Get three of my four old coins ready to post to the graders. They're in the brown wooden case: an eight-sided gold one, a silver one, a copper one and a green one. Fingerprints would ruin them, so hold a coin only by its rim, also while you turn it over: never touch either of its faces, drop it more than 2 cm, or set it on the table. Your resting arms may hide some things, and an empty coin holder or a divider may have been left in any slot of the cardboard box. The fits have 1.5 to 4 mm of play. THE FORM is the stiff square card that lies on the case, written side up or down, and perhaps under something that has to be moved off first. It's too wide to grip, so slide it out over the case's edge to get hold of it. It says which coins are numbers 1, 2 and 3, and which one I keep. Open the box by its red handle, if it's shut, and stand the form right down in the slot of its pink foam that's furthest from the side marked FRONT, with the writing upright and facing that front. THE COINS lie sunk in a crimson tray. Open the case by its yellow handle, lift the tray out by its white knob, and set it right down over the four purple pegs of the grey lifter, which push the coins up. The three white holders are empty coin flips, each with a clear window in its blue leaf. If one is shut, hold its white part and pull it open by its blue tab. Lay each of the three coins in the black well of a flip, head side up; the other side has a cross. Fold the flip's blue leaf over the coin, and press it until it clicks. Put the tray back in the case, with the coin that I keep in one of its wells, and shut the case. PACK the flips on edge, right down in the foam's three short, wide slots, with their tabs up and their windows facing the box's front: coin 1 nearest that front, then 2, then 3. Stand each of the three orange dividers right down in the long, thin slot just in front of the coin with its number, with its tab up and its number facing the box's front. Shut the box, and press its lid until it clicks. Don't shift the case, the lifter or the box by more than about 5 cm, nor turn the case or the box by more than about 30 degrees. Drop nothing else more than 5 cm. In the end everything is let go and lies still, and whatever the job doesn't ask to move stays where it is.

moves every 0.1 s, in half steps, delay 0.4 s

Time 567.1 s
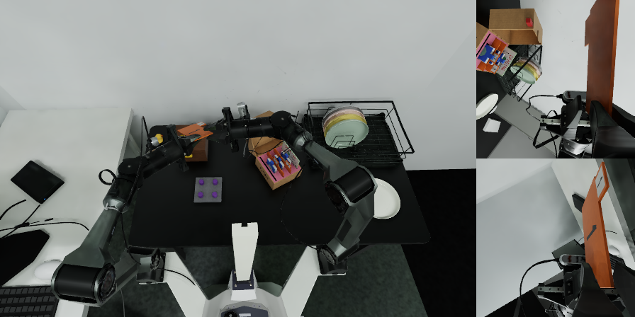C559 R474666373403523509516587453023 L469667368566528570484415550003

R502504500502500498477
R502504500502500498491
hold
L500504498
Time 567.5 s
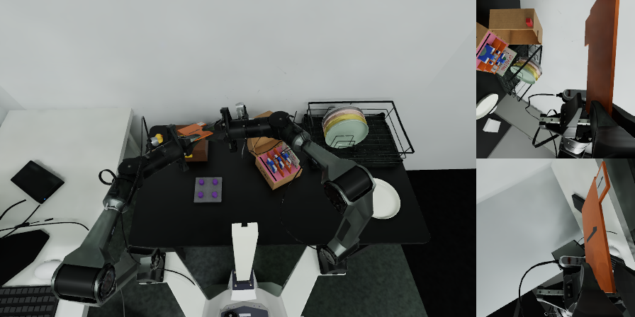C559 R473667373403523509516587453009 L469667368566528570484415549003

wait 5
L500502500500500500522
L500502500500500500522
L500500500500500500515
R500494498492502503498
R498494498490502503498
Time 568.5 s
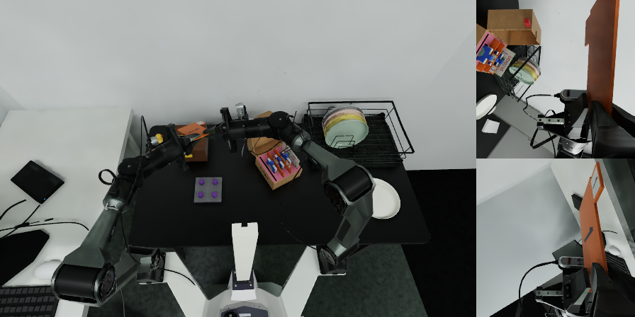C559 R473667373403524509517587454003 L469666368566528570484414549009

R498494498492502503498
R500494498494500503498
R500494500
R500494500
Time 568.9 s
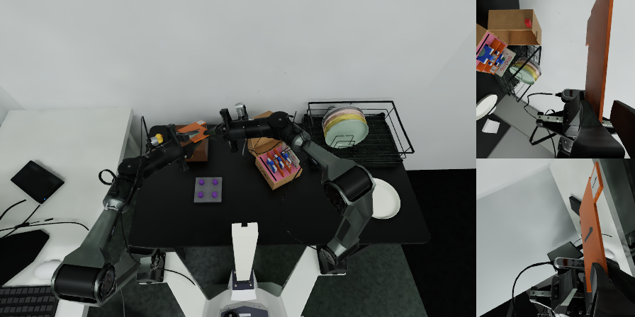C559 R473668373404525509518588456003 L469666368566528570484414549023

R498494498
R498496498
R498496498
hold
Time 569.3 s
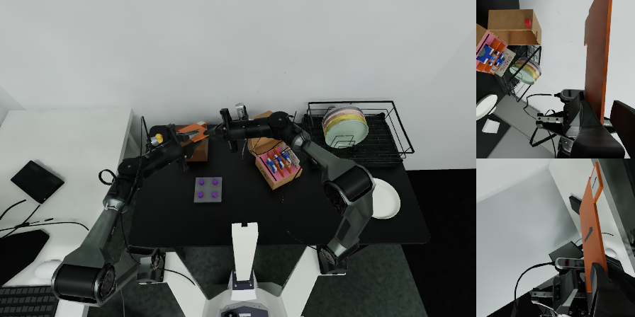C559 R473668373404525509518587453003 L469666368566528570484414549023

hold
hold
hold
hold
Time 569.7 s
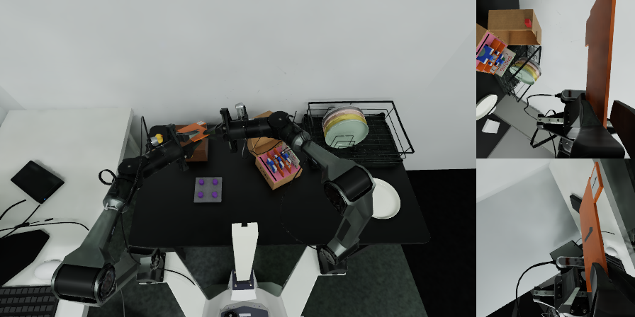C559 R473667373403524509518587453003 L469666368566528570484414549023

L489496489
L476494478
R521494490510504495498 L471492469
R542484480517508490498 L472492462
R566484472529514485498 L485496471
R582488474536520481498 L494500482
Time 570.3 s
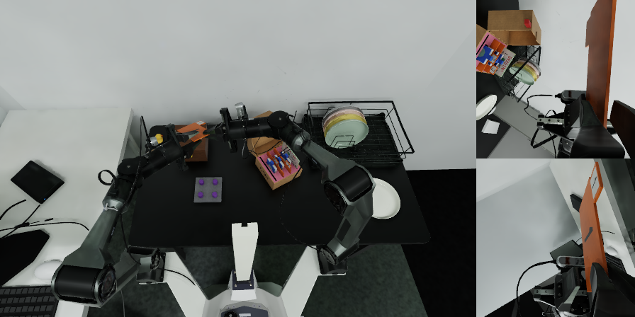C559 R473667373403524508517587454003 L467666367565527571483414548023

R567500488529518483498 L501504492
R570516500530520479498 L501504494
R577530503532522473498 L502502496
R561528506524518478498 L502502496
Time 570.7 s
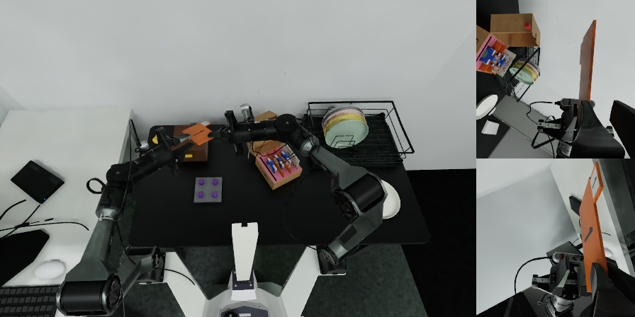C559 R481663366405527514520590463003 L464664363565527571483414548023

R564536514524518476498 L502502496
R568546520526520474498
R558542519522518478498
R560546525524518474498
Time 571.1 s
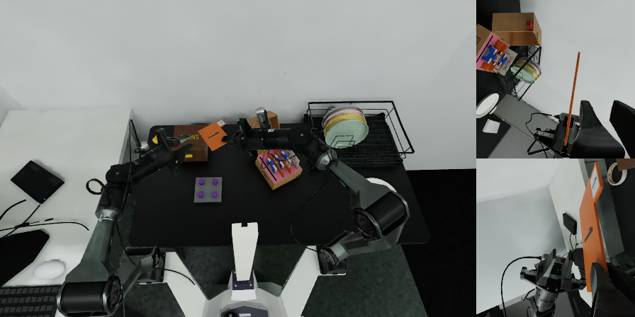C559 R491665364410534527528593474003 L464665363565527570484414549023

R565550528525518470498
R559544527524516474498
R561548529526514472498
R565552532527514467498
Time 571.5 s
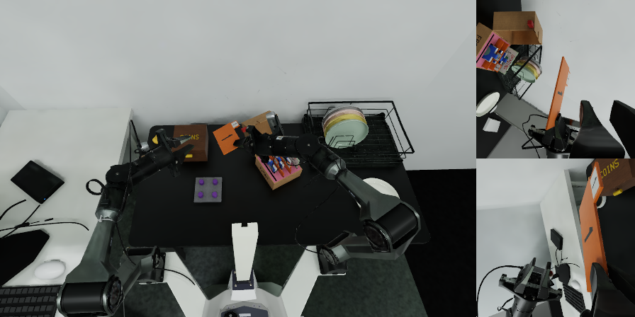C559 R499671365416541537536591481003 L464665362566528570483414549023

R557544529524512472498
R561546531525512468498
R567550532527512465498
R557540527524510472498
